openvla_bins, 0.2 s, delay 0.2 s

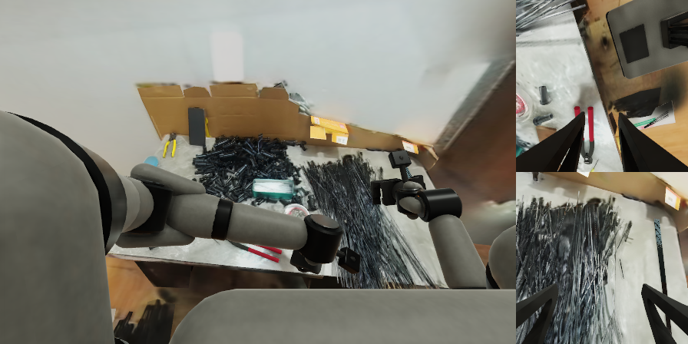R 396 45 705, 12 -8 99, 98 -14 -13, 89. L 117 232 593, -2 69 72, -36 67 -65, 35. Base. Camera 700, 2 -69 -72

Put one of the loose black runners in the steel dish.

128 128 128 128 128 128 254 128 128 128 128 128 128 101 136 128 128
